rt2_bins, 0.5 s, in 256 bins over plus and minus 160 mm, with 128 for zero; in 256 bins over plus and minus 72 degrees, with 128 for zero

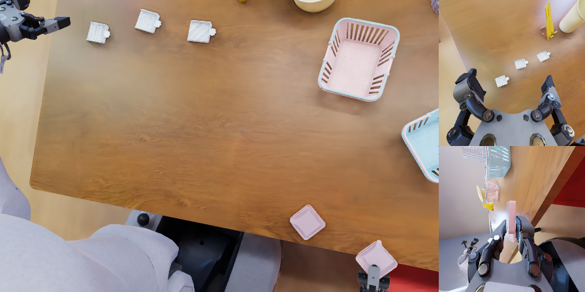R 168 -461 64, 91 18 -38, -31 -30 -90, 17. L 452 344 238, 77 -23 -59, -26 -97 3, 121. Camera 323 -276 854, -4 26 -97, 35 -90 -26

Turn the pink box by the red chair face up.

0 128 128 127 130 127 127 229 128 128 128 128 128 128 0
